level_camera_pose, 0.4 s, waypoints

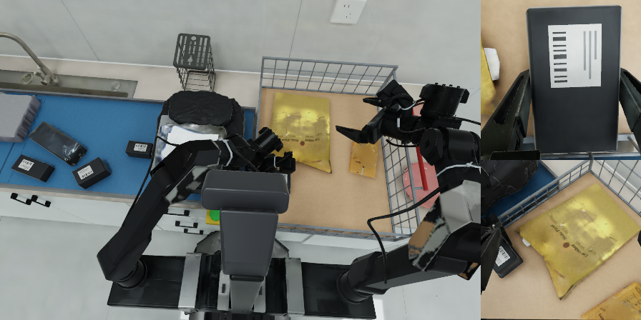R 278 586 383, -61 50 61, 71 1 70, 106. L 107 856 315, 50 87 -4, -8 0 -100, 62. Camera 936, 0 91 41, 100 0 0
R570646346439550561571501570106 L527714329550587496492500400062

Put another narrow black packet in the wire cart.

R569647346439550561571500570106 L527715329550586495492499400077
